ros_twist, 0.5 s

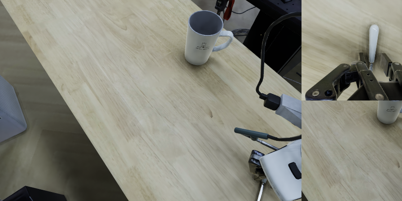R 555 181 15, 0 0 -100, -35 94 0, 32. Camera 791 70 535, -30 -34 -89, -75 66 0

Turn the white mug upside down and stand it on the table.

twist: {linear: {x: -0.013, y: -0.029, z: 0.066}, angular: {x: 0.09, y: 0.10, z: -0.19}}
gripper: {position: 0.074}
